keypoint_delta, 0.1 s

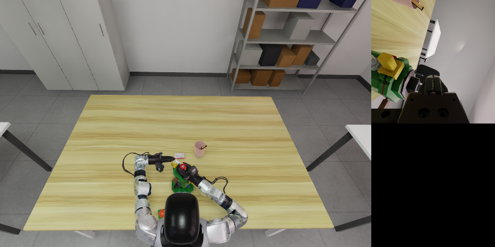R 2 868 442, -71 1 70, -70 -1 -71, 34. L -47 868 485, 97 18 17, 12 -95 30, 0. Camera 1116, 2 76 65, 100 -3 0

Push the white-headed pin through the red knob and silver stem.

R500500500476499476523500523 L500500500499502500499502500
